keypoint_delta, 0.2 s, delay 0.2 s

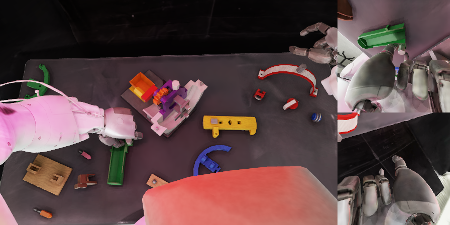R 391 588 456, -52 69 50, -64 8 -77, 52, tips -53 -64 201, -50 -127 201, -25 -78 96, -5 -81 91, 14 -87 81. L -131 747 200, 0 100 0, 89 0 46, 30, tips -46 76 196, -46 114 197, -26 76 99, -5 79 94, 13 84 84. Camera 803, 0 93 37, 100 0 0

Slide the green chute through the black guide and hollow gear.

R500500500503500503497501497t500500500i500500500m500500500 L500505498491501496511501507t502505498i502494498
